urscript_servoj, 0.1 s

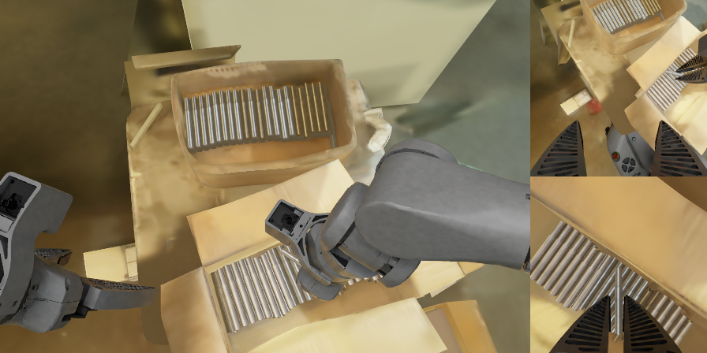R joints 39 -36 -112 -95 107 -63 -19, 453 -119 773, 2 4 -100, 78 -63 -1, 21. L joints -24 65 73 -110 -150 71 59, 450 160 936, 11 -24 -96, -46 -87 17, 119. Base. Camera 375 -14 1508, 31 -6 -95, -10 -99 3
servoj([0.6749, -0.6223, -1.9607, -1.6625, 1.8745, -1.0974, -0.3265]) # right
rq_move(211) # right
servoj([-0.4187, 1.1301, 1.2765, -1.9132, -2.6258, 1.2383, 1.0242]) # left
rq_move(2) # left
set_base([0.000, 0.000, 0.0000])

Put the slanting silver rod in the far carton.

servoj([0.6930, -0.6148, -1.9778, -1.6656, 1.8879, -1.0819, -0.3324]) # right
rq_move(235) # right
